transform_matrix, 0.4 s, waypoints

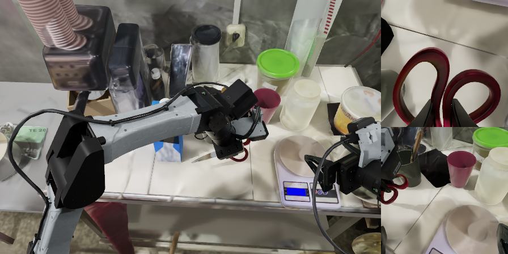R 246 -238 223, 78 45 -43, 50 -86 0, 98. L 320 -44 113, 26 -30 -92, -94 -30 -17, 17. Camera -86 16 721, 61 7 -79, 7 -100 -4
right matrix: 0.372 0.504 0.780 0.246 0.221 -0.864 0.453 -0.238 0.902 0.004 -0.433 0.223; gripper: 0.098
left matrix: 0.218 -0.940 0.262 0.320 -0.906 -0.295 -0.304 -0.044 0.363 -0.170 -0.916 0.113; gripper: 0.017

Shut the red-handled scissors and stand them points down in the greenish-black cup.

right matrix: 0.370 0.504 0.780 0.246 0.220 -0.864 0.453 -0.238 0.902 0.004 -0.431 0.223
left matrix: 0.346 -0.787 0.510 0.356 -0.730 -0.568 -0.381 -0.022 0.589 -0.241 -0.771 0.179; gripper: 0.000
